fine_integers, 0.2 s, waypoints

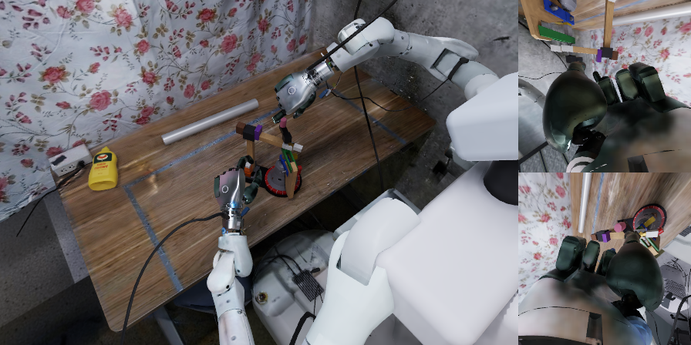R 453 2 329, 13 -4 -99, -31 -95 -1, 39, tips 40 -132 245, 41 -183 245, 37 -138 147, 59 -137 142, 72 -143 123. L 405 157 254, 38 -83 -41, 82 10 56, 23, tips -32 154 230, -30 187 228, -9 153 138, 12 156 132, 27 165 118. Camera -57 482 1002, 47 -35 -81, -59 -80 0
45350,182,32902,30814,-4883,2177,3943,4004,-13198,24464,4144,-18266,24503,3682,-13764,14652,5912,-13701,14190,7248,-14309,12303,40527,15741,25365,15693,12450,-3077,2310,-3195,15400,22977,-2999,18701,22804,-921,15300,13751,1233,15556,13168,2661,16516,11826

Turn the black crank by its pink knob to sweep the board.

46703,-181,33233,30953,-4646,1450,4151,4016,-13233,24454,4152,-18215,24490,3683,-13763,14653,5911,-13701,14189,7248,-14309,12303,43287,19656,24955,13875,13174,-5078,2541,-3153,15506,22937,-2962,18570,22763,-921,15300,13751,1227,15567,13153,2661,16516,11826
